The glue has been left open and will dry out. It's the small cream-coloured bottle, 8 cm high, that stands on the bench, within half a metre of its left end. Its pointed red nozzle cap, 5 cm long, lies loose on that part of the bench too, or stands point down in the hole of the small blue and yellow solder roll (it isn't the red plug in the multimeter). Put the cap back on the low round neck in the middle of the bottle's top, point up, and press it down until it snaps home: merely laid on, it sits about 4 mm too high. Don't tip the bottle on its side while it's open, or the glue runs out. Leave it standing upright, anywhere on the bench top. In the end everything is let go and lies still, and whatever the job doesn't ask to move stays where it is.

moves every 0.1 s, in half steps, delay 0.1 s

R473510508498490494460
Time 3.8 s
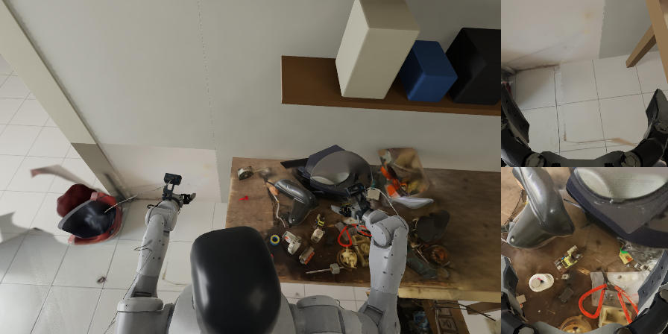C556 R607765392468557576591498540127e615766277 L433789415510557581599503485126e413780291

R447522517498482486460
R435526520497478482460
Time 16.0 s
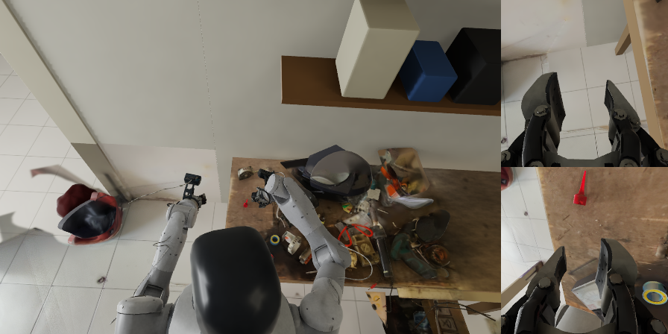C556 R517795404463590524592540493031e585761329 L453793413511566574599503483041e423781297

R538462480511486515500 L574514496490504501500
R537462478511486515500e563484466 L572512496492502500500
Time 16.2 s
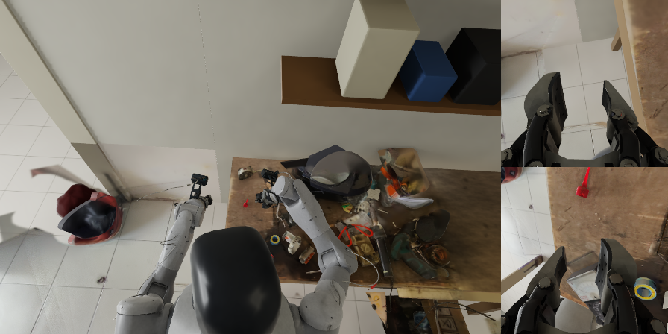C556 R522790402455586525589546502031e592761325 L462795413512569571598502481038e427780300

R536462476511484515500e566476465 L573514494489502499500
R542466481510486512500 L573512494489502499500
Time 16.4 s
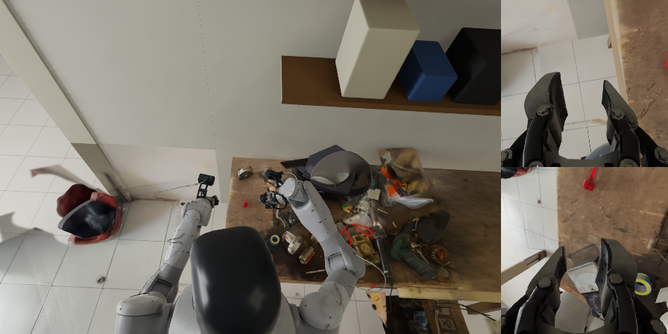C556 R526786399448582525585551509031e597760322 L470796412512572568598502481038e431780302

R538462480511484515500 L570512497490502501500
R539462477511484515500 L574514496490502501500
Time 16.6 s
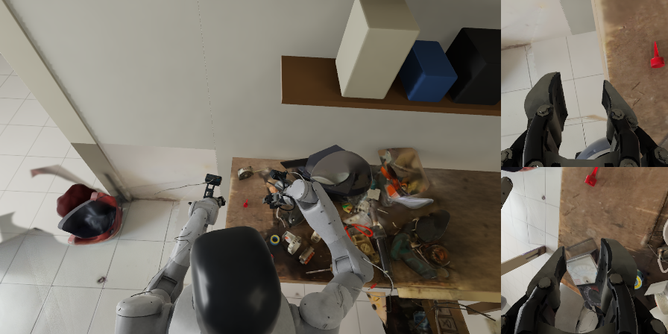C556 R529782397442578524581556516031e602759318 L476798411512575566598501480038e435779305

R539464477509486514500e547474464 L572514496490502501500
R536462476509484516500e548468466 L572514494490502501500
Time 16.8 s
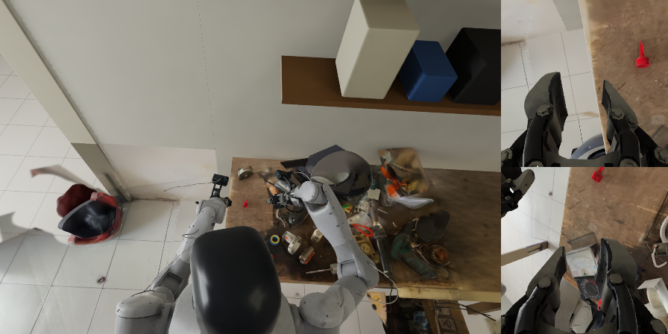C556 R532778394436573523577560523031e606757314 L484799411512577563598501480038e439777307

R542464481511484513500 L572514494490502501500
R538464482511486513500 L572512494490502501500e529478531
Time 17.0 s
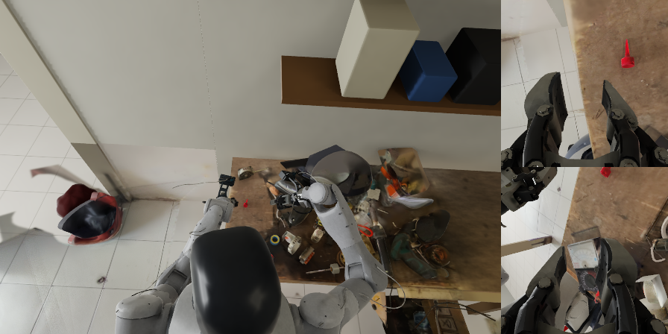C556 R536774392431569522572563530031e610754311 L491801410512579560598501479038e443776310

R541462477509486516500 L565520499490502501500e523476533
R541462477509484516500e532472467 L555524502492502502500
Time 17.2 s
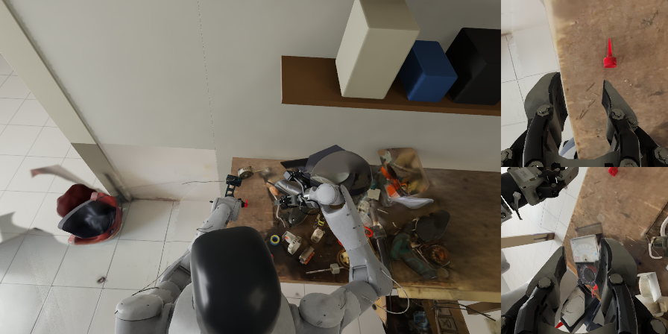C556 R540770389425564520566566537031e613753308 L497802410513581557598500478038e446774312

R538468482509486514500e530468474 L546526500492502500500
R525484492504494505500 L527514500
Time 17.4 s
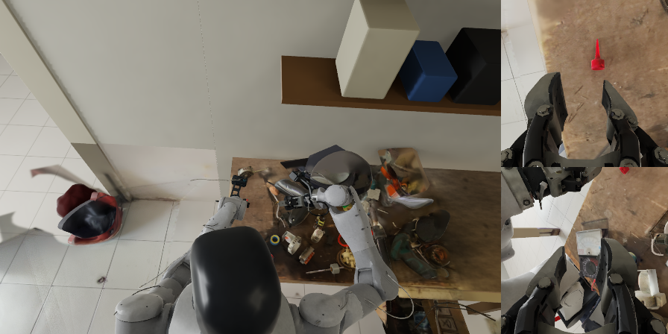C556 R543766387421559517560568543031e616750305 L502805410513583554597500477038e448772314

R519488494504496505500 L511516503e493490517
R515484489504492507500 L508522504498500501500e488490516
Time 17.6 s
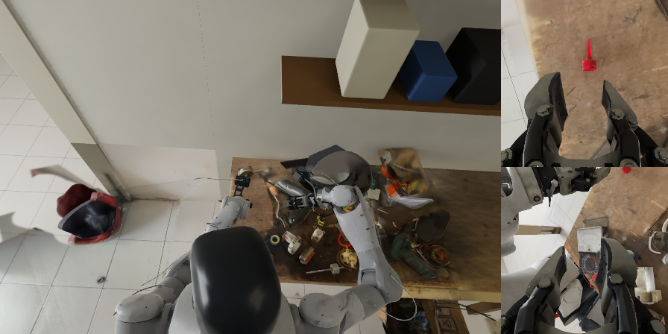C556 R545765387420558517558568544031e617749304 L504806410514583554597499477038e449771315

R520484492504494507500 L500524506
R517488493504496505500e513478489 L503518503
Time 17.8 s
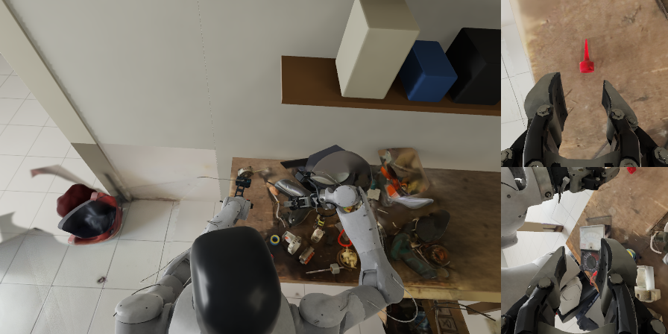C556 R547763385418555515554569547031e618748303 L504809411513584553597500477038e448770316

R513492494503496503500e513476489 L505516503
R511494496501496502500 L506514500498500501500e493492513
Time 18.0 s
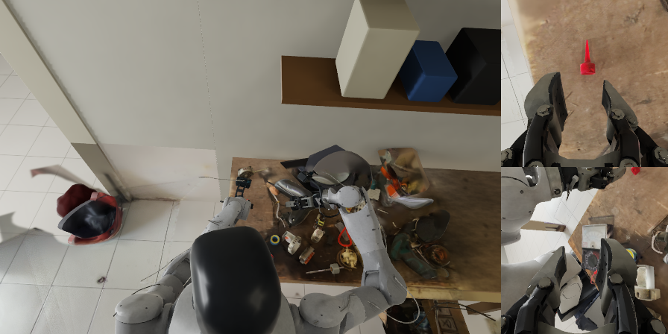C556 R548762384417553514553569549031e619746302 L504810411513584553597500477038e448770317

R509492495501496504500 L504514501e490490516
R509490495503498503500 L498510507
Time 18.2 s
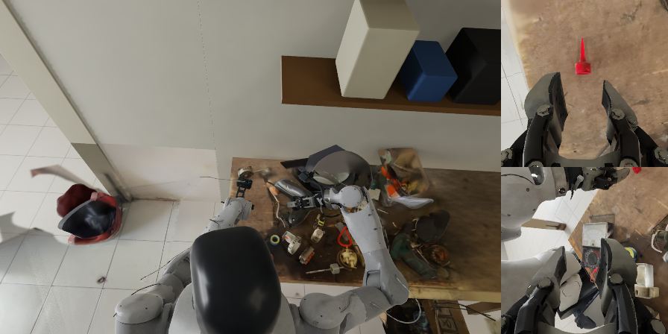C556 R549761384416552513551570550031e619746302 L505811411513584552597499476038e448769318

R511492495503498503500 L501512504498498501500
R507494496 L501508502
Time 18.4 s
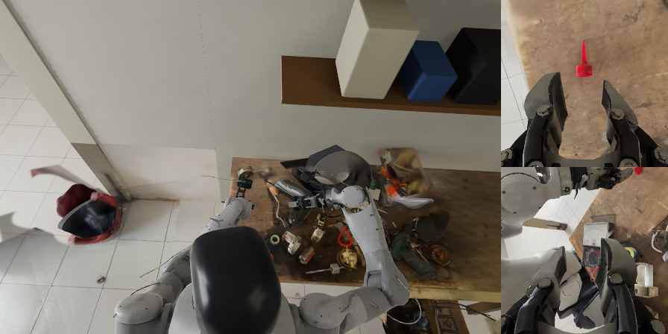C556 R550760384415551513550570551031e620745302 L505812411513584552597500476038e447769318

Re506484498
Re504486501 Le492496507
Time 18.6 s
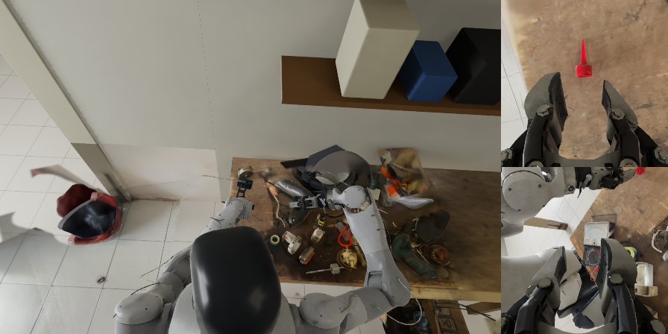C556 R550760383414550513549570552031e620744301 L505813411513585552597500477038e447769319

Le492496507
hold
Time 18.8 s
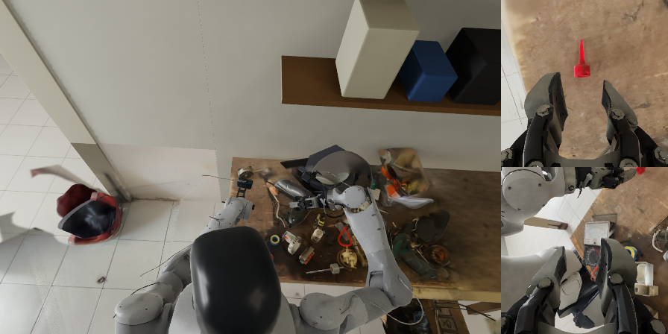C556 R550760383415551513549570551031e620743301 L506813411513585552597499477038e447768319

hold
hold
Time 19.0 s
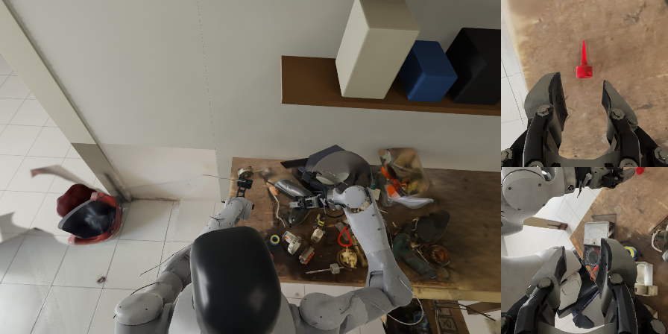C556 R550760383415551513549570552031e620743301 L505813412513585552597500477038e447768319

hold
L503518503
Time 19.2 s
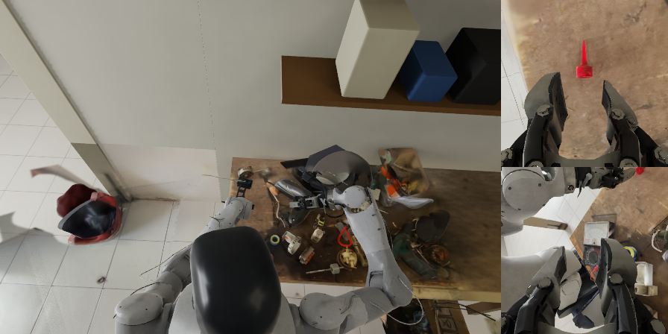C556 R550760383415551513550570552031e620743301 L505813411513585552597500477038e447768319

L503534510
L504540507
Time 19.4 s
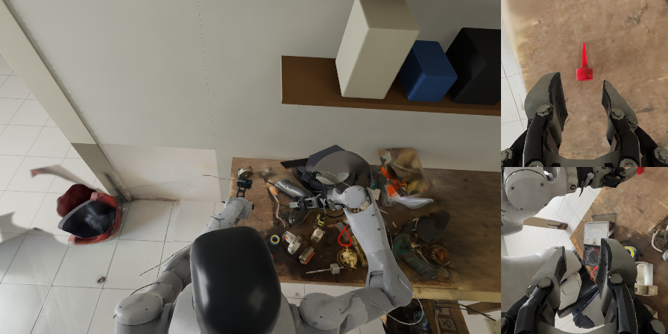C556 R550760383415551513550570551031e620743301 L505816413512584552598500478038e448768319

L504536505
L504526505
